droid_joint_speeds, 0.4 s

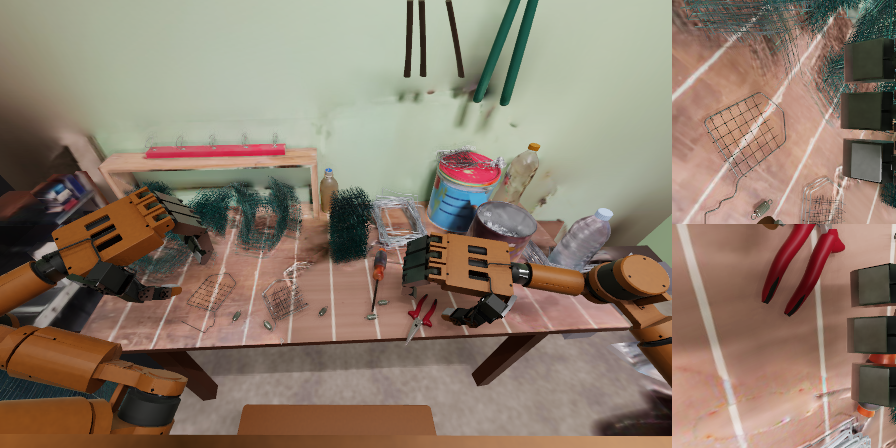R joints 125 -43 -115 -95 -47 -57 95, 426 -238 52, 8 -11 -99, -90 -43 -2, 63, tips -133 -47 136, -163 -118 132, -141 -148 130, -117 -173 118. L joints -107 -108 -165 124 -89 -123 -110, 421 329 170, 1 0 -100, 100 1 1, 61, tips -133 55 133, -154 125 130, -130 153 129, -103 176 117. Torso joints 390. Base. Head 0 43. Camera 84 2 627, 73 0 -68, 0 -100 0

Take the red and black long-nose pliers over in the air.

[0.15, -0.12, -0.07, 0.32, 0.04, -0.28, -0.14, 0.46, 0.000, 0.000, 0.000, 0.000, 0.000, 0.000, 0.000, 0.000, 0.000, 0.000, 0.000, 0.000, 0.00, 0.00, 0.00, 0.00, 0.00, 0.00, 0.00, 0.50, 0.000, 0.000, 0.000, 0.000, 0.000, 0.000, 0.000, 0.000, 0.000, 0.000, 0.000, 0.000, 0.000, 0.000, 0.000, -0.003, 0.00, 0.00]
